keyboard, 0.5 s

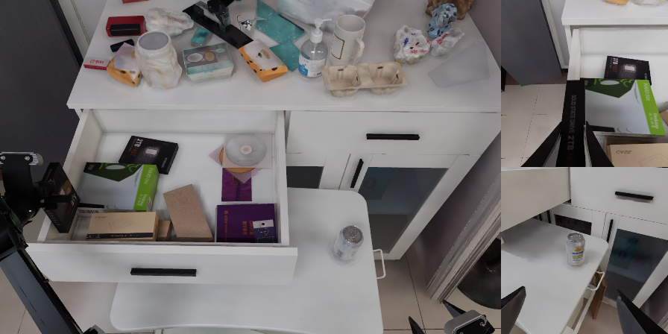R 384 866 239, -36 26 89, 93 0 38, 88. L -441 712 470, 0 52 85, 100 0 0, 21. Camera 1076, 0 81 59, 100 0 0

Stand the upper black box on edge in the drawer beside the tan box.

L> a3 f48 s20 k1 x21
